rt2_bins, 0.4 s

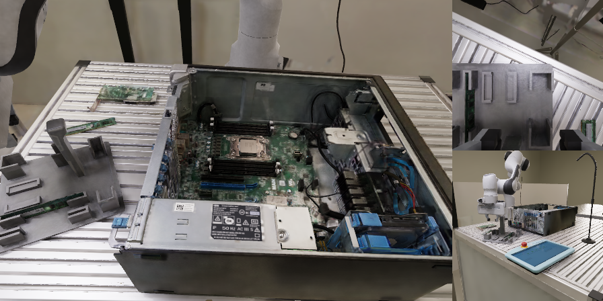R 555 -290 131, 0 0 -100, -68 -73 0, 48. Camera 750 189 478, -65 -22 -73, -38 93 5

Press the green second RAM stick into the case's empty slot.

0 158 159 116 128 128 128 100
